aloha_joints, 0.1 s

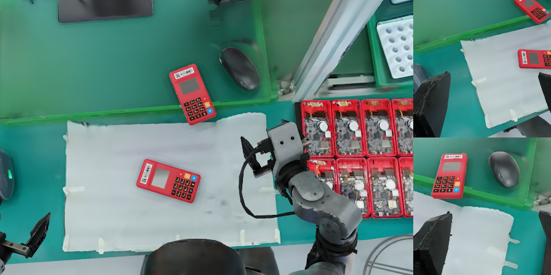R joints -19 -22 -22 -49 70 91 -25, 287 -128 128, 80 31 -52, 34 -94 -4, 80. L joints 41 65 105 -36 -62 87 -58, 160 285 238, 74 -29 -61, -34 -94 5, 80. Camera 98 -5 939, 22 -1 -97, -7 -100 0
[0.714, 1.140, 1.837, -0.623, -1.075, 1.515, -1.013, 1.00, -0.338, -0.382, -0.386, -0.860, 1.230, 1.581, -0.438, 1.00]

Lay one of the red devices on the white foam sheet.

[0.714, 1.140, 1.837, -0.623, -1.075, 1.515, -1.013, 1.00, -0.429, -0.345, -0.307, -0.771, 1.324, 1.605, -0.634, 1.00]
